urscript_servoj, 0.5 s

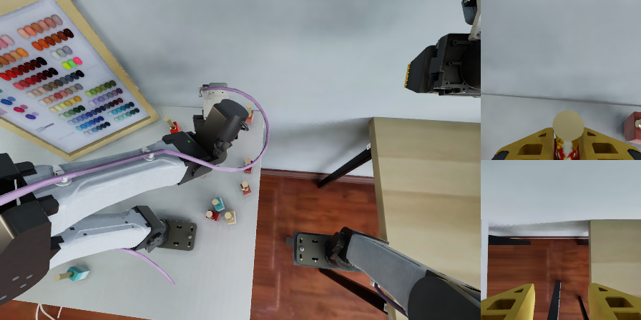R joints -13 78 99 -83 -7 -12, 281 -274 311, 48 1 -88, 1 -100 -1, 34. L joints -40 81 34 1 -40 -28, 321 98 103, 83 14 -54, 12 -99 -8, 13. Camera 29 -21 606, 31 9 -95, 10 -99 -6
servoj([-0.2217, 1.3556, 1.7220, -1.4454, -0.1210, -0.2067]) # right
rq_move(163) # right
servoj([-0.6959, 1.4082, 0.6000, 0.0199, -0.6928, -0.4830]) # left
rq_move(220) # left

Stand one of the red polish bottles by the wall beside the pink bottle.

rq_move(161) # right
servoj([-0.6415, 1.5463, 0.4431, 0.6317, -0.5743, -0.2679]) # left
rq_move(255) # left
